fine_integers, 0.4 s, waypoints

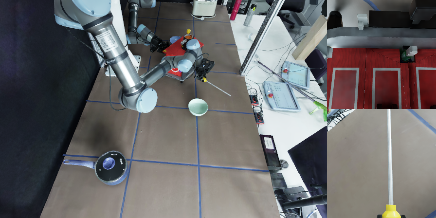R 638 -207 114, 39 4 -92, -56 -79 -27, 28. L 384 9 158, 80 -55 -26, 56 83 0, 17. Camera 404 -1125 1024, -3 57 -82, 100 7 1
63777,-20749,11397,-27657,9461,-5502,2786,38394,907,15811,5475,17690,-4210,1664

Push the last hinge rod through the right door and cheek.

56516,-18399,24939,-22752,12673,-3099,6,38391,898,15814,5482,17693,-4203,0
